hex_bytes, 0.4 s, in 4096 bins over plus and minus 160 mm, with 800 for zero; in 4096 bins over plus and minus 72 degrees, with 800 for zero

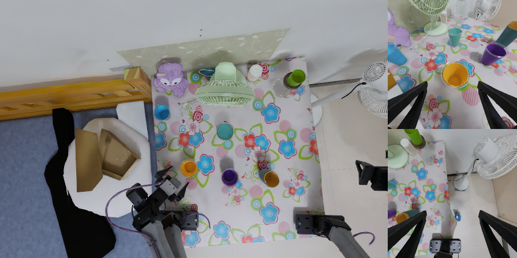R 514 741 -56, 1 87 50, 100 -2 1, 90. L -130 931 -127, 58 54 61, 73 0 -69, 89. Camera 1057, -7 99 7, 100 7 0

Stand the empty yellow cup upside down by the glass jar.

8008008008008008000007F88087FE801803801000
